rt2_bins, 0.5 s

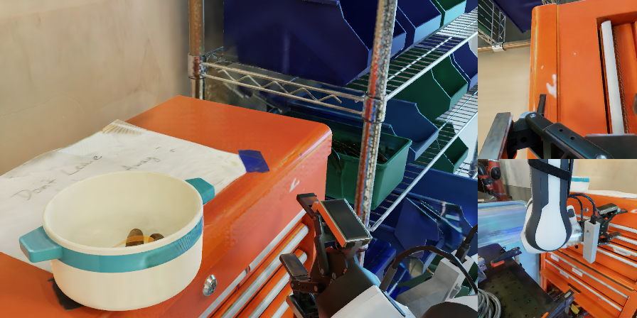R 644 -98 247, 84 -50 18, 23 2 -97, 89. Camera 346 432 619, 53 -74 -43, -81 -58 0

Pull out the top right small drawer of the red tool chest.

0 136 129 131 128 128 128 0
